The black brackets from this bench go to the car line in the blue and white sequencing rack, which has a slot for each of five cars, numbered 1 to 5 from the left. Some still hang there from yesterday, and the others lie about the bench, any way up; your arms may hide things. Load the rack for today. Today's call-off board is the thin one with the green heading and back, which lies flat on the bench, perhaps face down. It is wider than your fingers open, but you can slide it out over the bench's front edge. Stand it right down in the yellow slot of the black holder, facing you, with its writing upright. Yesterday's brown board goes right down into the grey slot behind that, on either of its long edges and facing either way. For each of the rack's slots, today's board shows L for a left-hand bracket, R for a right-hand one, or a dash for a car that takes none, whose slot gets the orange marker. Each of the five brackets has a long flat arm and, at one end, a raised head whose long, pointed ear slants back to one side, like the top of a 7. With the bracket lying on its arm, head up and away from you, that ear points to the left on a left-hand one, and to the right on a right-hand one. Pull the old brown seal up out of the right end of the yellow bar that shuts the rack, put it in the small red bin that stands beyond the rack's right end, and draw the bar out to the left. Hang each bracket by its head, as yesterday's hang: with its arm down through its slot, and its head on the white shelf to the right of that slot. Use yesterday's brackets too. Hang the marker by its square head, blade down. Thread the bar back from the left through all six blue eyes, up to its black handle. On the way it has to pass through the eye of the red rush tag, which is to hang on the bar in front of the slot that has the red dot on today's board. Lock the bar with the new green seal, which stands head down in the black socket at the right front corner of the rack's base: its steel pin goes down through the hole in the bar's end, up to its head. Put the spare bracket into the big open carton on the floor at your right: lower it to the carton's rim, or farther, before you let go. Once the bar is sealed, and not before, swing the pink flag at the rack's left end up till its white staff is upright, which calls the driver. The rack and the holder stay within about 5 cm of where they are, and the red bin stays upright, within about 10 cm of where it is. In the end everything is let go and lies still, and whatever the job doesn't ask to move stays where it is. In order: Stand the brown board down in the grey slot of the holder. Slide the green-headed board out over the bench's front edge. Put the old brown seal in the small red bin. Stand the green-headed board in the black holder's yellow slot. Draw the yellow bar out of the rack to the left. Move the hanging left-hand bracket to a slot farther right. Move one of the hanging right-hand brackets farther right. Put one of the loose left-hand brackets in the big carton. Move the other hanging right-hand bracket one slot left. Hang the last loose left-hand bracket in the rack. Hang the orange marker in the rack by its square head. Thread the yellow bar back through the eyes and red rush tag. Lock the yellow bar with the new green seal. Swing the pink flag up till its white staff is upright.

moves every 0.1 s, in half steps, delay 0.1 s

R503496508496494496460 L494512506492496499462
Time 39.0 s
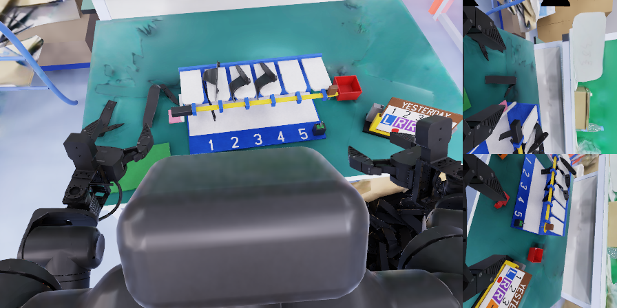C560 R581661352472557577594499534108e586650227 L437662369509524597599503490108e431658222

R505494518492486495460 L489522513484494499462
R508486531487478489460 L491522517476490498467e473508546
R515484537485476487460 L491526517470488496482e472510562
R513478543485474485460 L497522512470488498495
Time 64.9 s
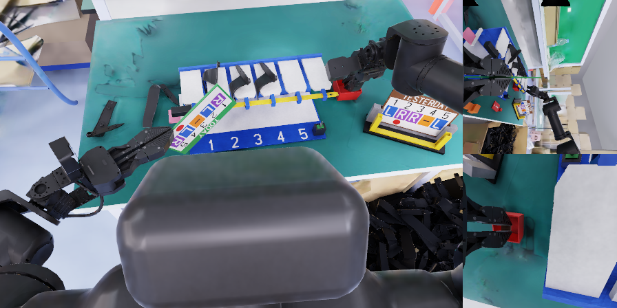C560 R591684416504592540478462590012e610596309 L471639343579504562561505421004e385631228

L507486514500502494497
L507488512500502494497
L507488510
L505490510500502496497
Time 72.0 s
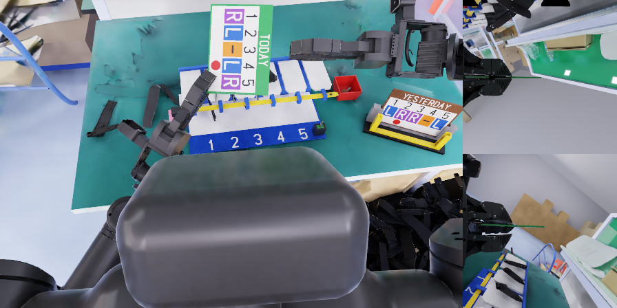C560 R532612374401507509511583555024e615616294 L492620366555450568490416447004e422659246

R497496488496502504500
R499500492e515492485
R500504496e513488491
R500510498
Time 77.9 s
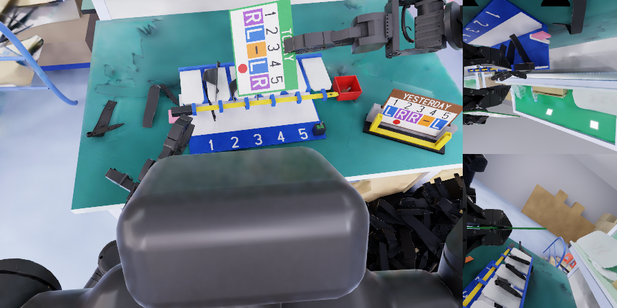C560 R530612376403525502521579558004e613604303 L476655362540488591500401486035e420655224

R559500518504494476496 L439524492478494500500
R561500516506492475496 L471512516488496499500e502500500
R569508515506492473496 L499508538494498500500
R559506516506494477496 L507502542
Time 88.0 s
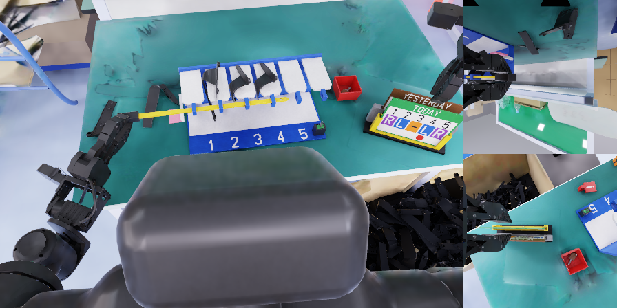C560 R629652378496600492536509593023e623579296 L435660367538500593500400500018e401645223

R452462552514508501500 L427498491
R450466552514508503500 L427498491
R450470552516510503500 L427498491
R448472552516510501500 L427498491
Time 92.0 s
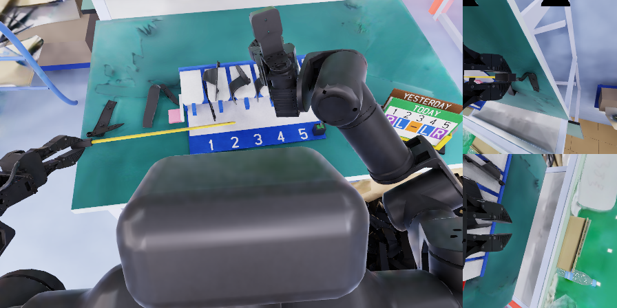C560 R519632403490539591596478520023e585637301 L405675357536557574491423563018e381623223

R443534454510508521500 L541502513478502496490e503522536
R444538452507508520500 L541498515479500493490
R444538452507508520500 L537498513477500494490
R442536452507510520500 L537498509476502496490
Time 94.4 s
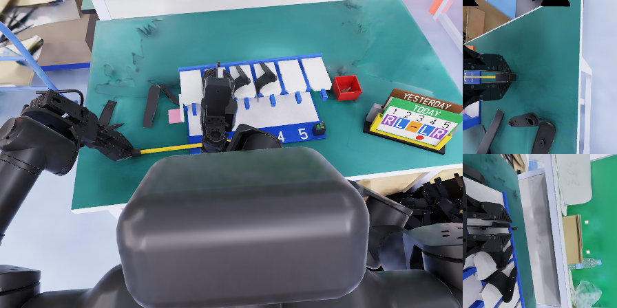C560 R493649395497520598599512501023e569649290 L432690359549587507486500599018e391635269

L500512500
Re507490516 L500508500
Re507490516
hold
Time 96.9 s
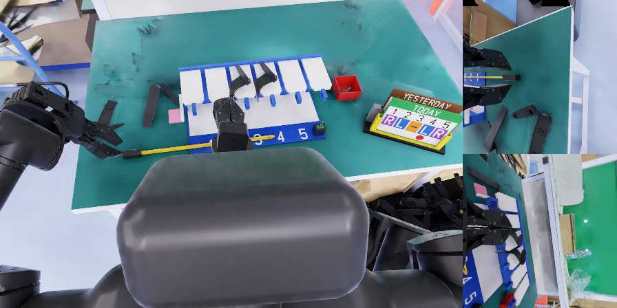C560 R501642364497519598599512501003e581652277 L426683358549587507486500599030e388631268

R562466472498502504497 L488476501
R539478483 L492484501
R541478487500500502497e521500462 L498492500
R555474484e531498452
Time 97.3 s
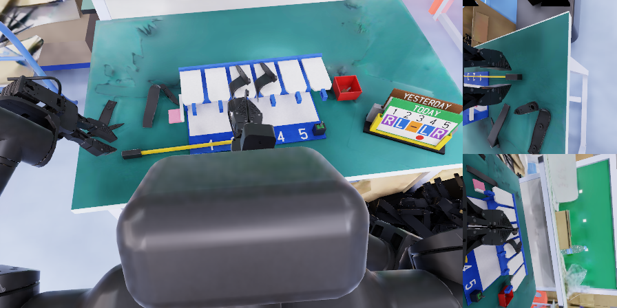C560 R510636359496520598599513501003e587653269 L424679359549587507486500599030e386630268

R571470481498502504497
R543482489
R546494505
R561506514500502502497e551478460
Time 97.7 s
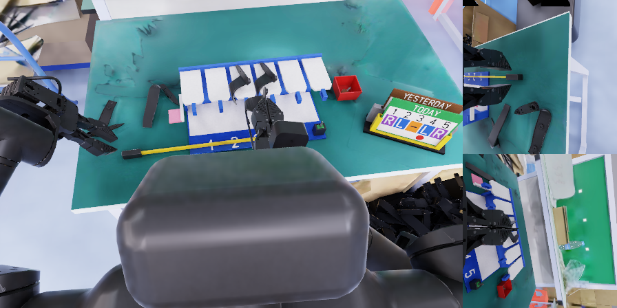C560 R520632357495520598599515501003e595651262 L425679359549587507486500599030e386630268

R577506517500502502497e561468454
R549506509
R541516519
R542530531500500504497
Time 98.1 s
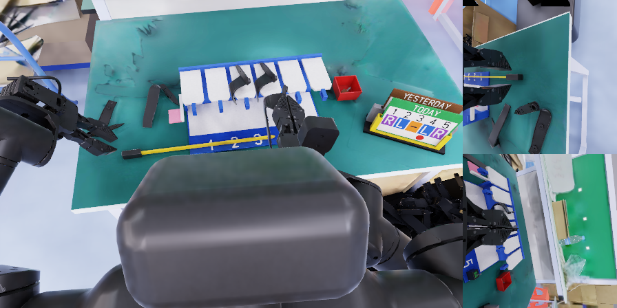C560 R531633360495520598599517501003e604646256 L425679358549587507486500599030e386630268

R557540538
R540528523
R534524522
R532524526
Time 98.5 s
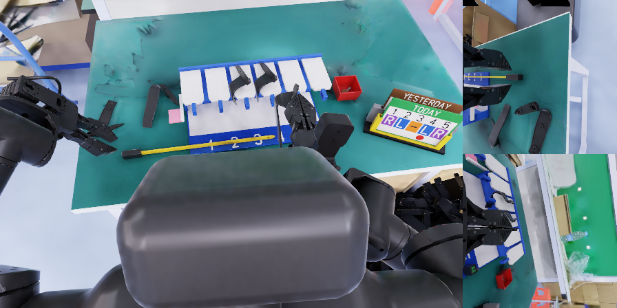C560 R539639366495520598598518501003e610641253 L425679358549587507486500599030e386630268

R534526528
R528522522500502502497
R523518516
R519514513
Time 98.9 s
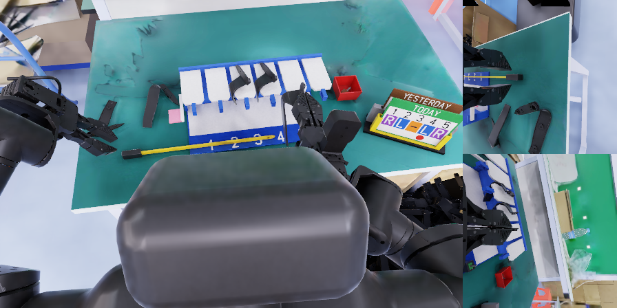C560 R544643370495520598598519501003e612640252 L425679358549587507486500599030e386630268

R515510511
R513508509
R511508507
R511506507
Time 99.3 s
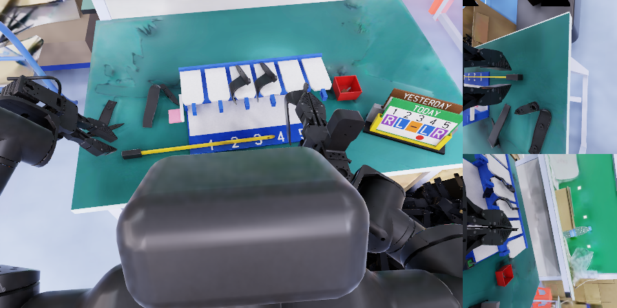C560 R546645372495520598598519501003e613639252 L425679358549587507486500599030e386630268

R511506507
R511506507
R508506505
R504502502
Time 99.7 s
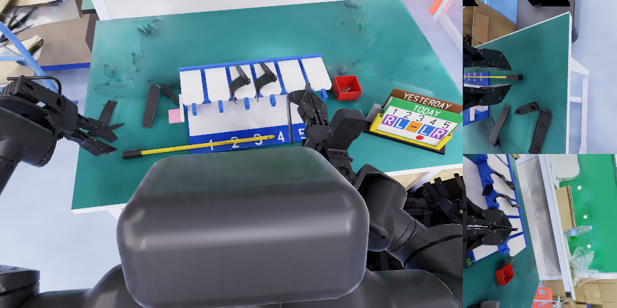C560 R548647374495520598598519501003e613639252 L425679358549587507486500599030e386630268

hold
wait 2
R499500518
R497498538
R493498549
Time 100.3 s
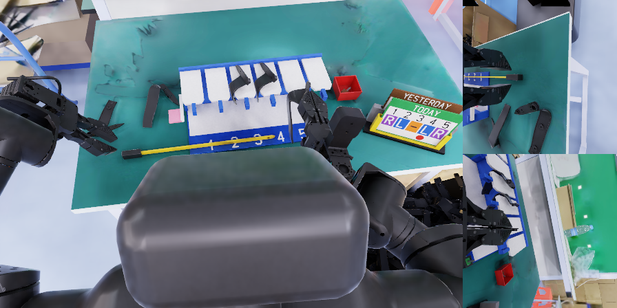C560 R548647376495520598598519501003e612639253 L425679358549587507486500599030e386630268

R492496551
R491498549
R494496551
R494496551e466522528
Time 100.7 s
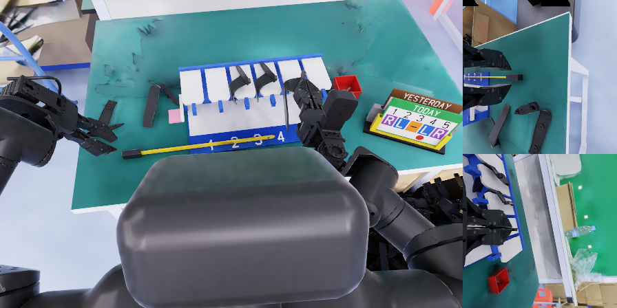C560 R546647386495520598598519501003e608643260 L425679358549587507486500599030e386630268

R494494551502502502497e464520529
R495494548
R495496542
R496498532
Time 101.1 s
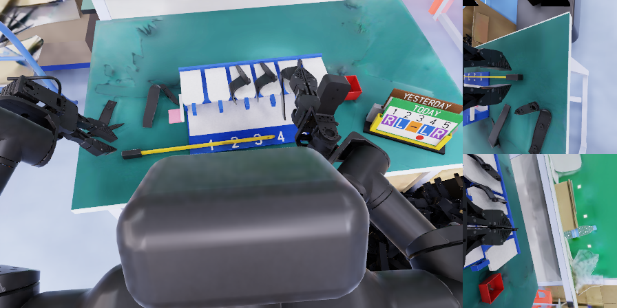C560 R545647395495520598598520501003e602646266 L425679358549587507486500599030e386630268

R496498526
R496500522502500498497
R497500520
R497500516
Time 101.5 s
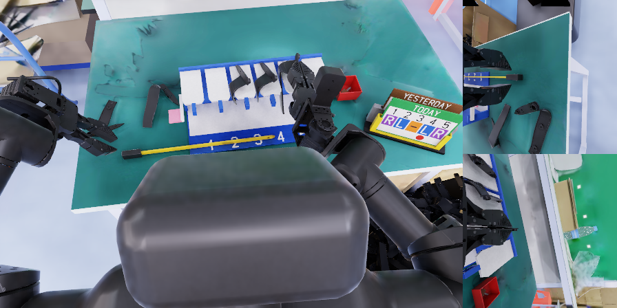C560 R544647400496519598598519501003e600646270 L425679358549587507486500599030e386630268

R497498514
R499500508
R498504502502500494497
R496508500501500490497
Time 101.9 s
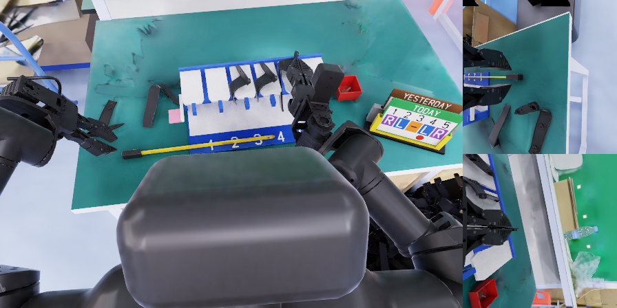C560 R544647402496519598598518501003e598647271 L425679358549587507486500599030e386630268

R496512500501500490497
R496506502502500494497
hold
hold
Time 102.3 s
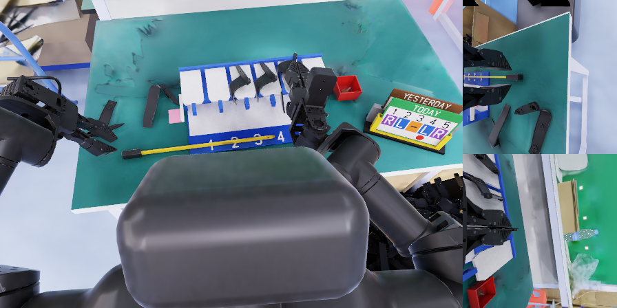C560 R543649402497518598599513501003e598647272 L425679358549587507486500599030e386630268

hold
hold
R500500500500500500522
R500500500500500500522
R500500500500500500518
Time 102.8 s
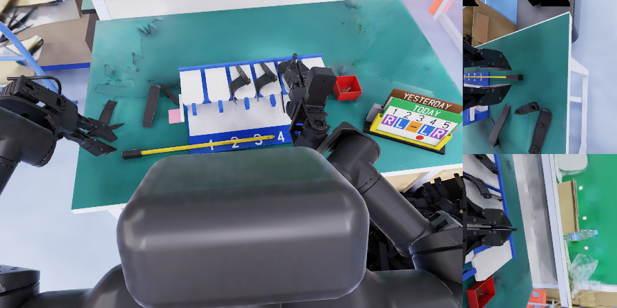C560 R543649402497518598599513501012e598647272 L425679358549587507486500599030e386630268

R500500498500500500507
R500494474
R500490450
R499486436496498498500
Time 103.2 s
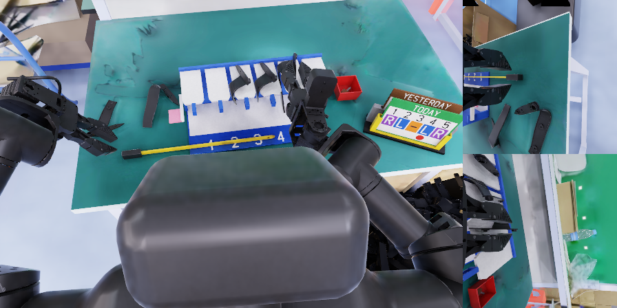C560 R543648399497518598599513501023e600646270 L425679358549587507486500599030e386630268

R499482430492496499500
R499484454494496498500
R489476483484490497500e509490515
R480462499472486494500e502484556
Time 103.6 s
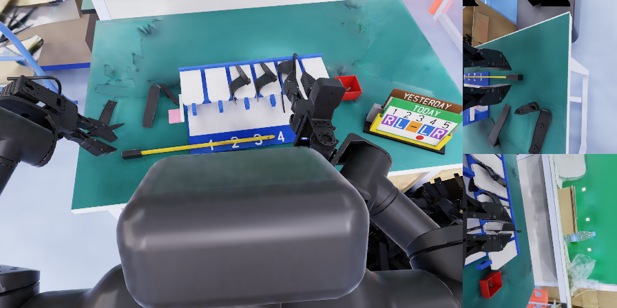C560 R542646388494525597599512503023e605643267 L425679358549587507486500599030e386630268

R481432511473484494500
R477436516473482494500
R481452519473484494500
R479466520472484494500
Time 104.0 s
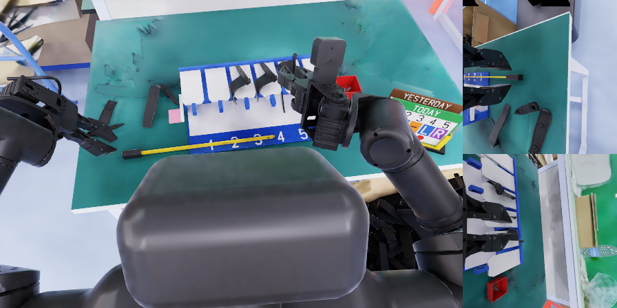C560 R537639388484548586599509513023e604638282 L425679358549587507486500599030e386630268

R477488518470484494500
R475500518472484494500
R473518520472484494500
R474528524472484496500
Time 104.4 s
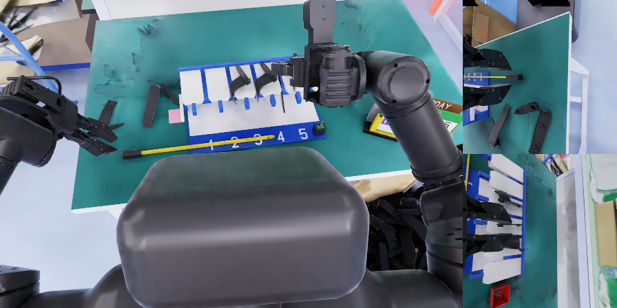C560 R531639390477567571597509523024e600630298 L425679358549587507486500599030e386630268

R480532527482490497500
R488526527494498498500
R489526521
R491522515
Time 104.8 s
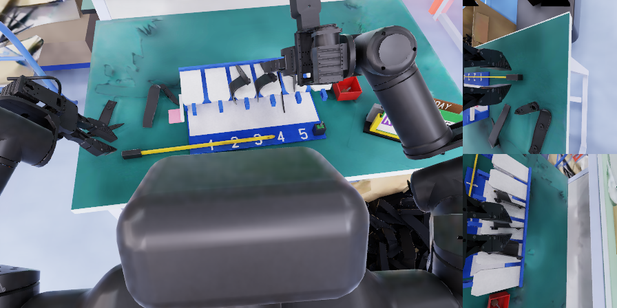C560 R528645396475574562596511527024e595625306 L425679358549587507486500599030e386630268

R493518511
R495514508
R494512506
R496510506
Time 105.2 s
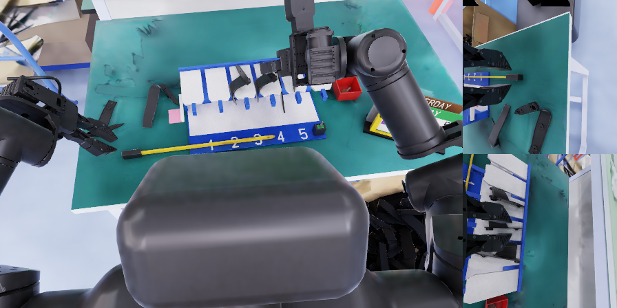C560 R527648398475574562596511527024e593626306 L425679358549587507486500599030e386630268

R496510506
R497510508
R496510506
R498506504
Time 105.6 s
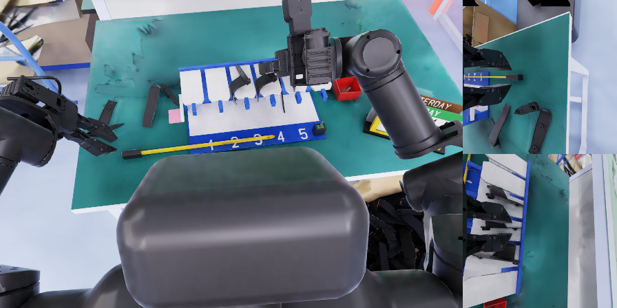C560 R526650400475574562596511527024e593626307 L425679358549587507486500599030e386630268

hold
hold
hold
hold
R498500498500498500476
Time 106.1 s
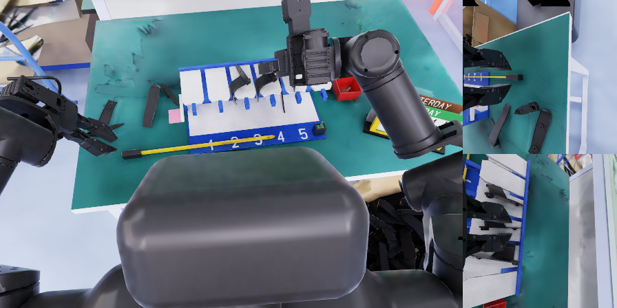C560 R526651400475574562596511527024e592626307 L425679358549587507486500599030e386630268

R500500498500498500476
R502500500500500500484
hold
hold
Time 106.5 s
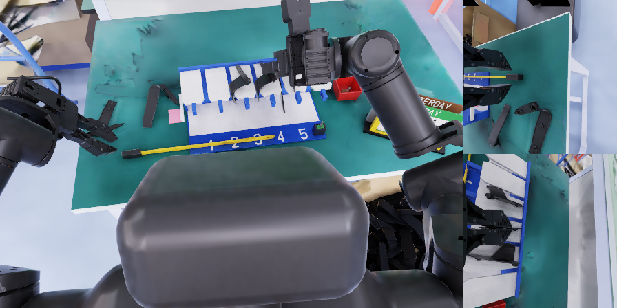C560 R525651400474574561595511528003e593626307 L425679358549587507486500599030e386630267

hold
R505490484 L486490503508500501494
R508476467 L472478506516500505494
R506480447 L467474508525498508500
R510492437 L471476508529500508500
R508502445 L480484501523502506500
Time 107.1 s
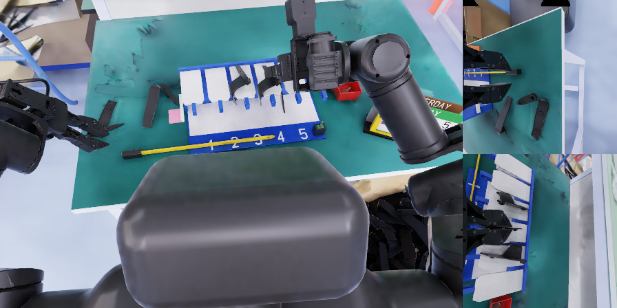C560 R527648392474574562596510527003e596627304 L419675360545587519486486598025e383628261

R512500445 L484494501521500507500e505520458
R520496436 L488500503527500508500e512532449
R520496442 L494502500522500504500
R531494450e557482460 L496506496520500505500
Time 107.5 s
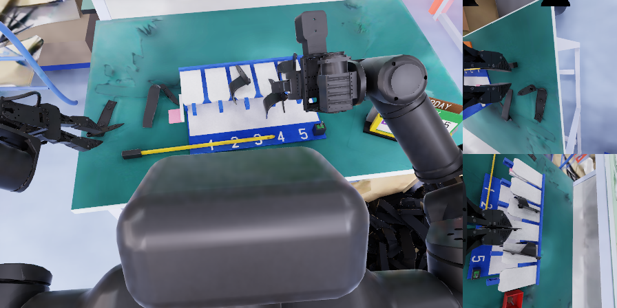C560 R530647380474574562596510527003e603629296 L416673361541585534488468594025e383631252

R540490449498500504497e571470451 L496508500525498506500
R553488450 L500512496525500508500e525534450
R557492460498500504497 L498512498525500508500e529534450
R564492469 L500510500524500504500
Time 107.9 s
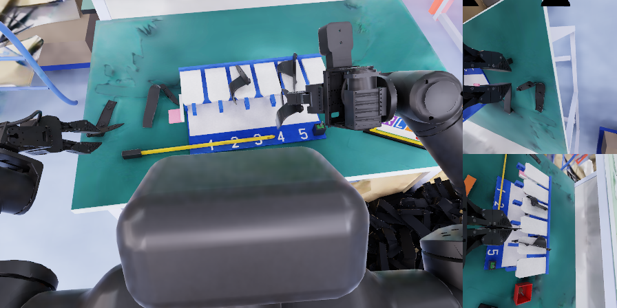C560 R539645370473574561595513527003e614625287 L415675362536579549490451586025e386635242

R566494475500502504497 L498510498523500506500
R557502506 L496512496523498506500
R555512538498500502497 L498512498525500506500
R552510550496502504497 L498512496523500506500
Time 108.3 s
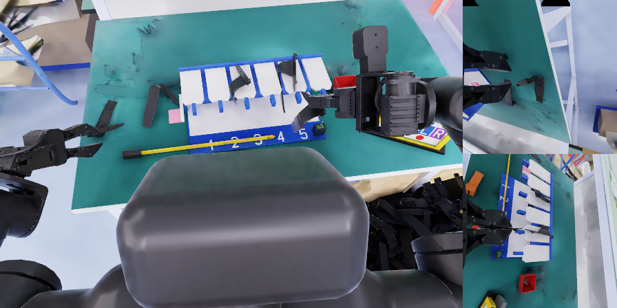C560 R551645369470574561595515528003e622621278 L414676363532570563492435576025e390638233

R544506553 L496514496523498506500
R532506552 L498512498523498506500
R521506543500500504497 L498514496516500505500
R514504533 L496512498512500505500
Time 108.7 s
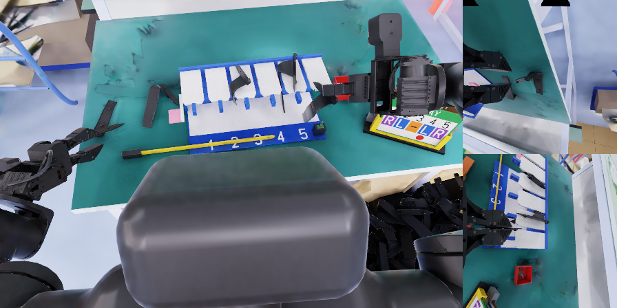C560 R559647379470574560595517526003e622620280 L414677363529560575496423564025e393639226

R512502527 L494510498516500505500
R508502522 L498510498518500505500
R505502518 L496514496512498505500
R503502514 L500512498510500503500
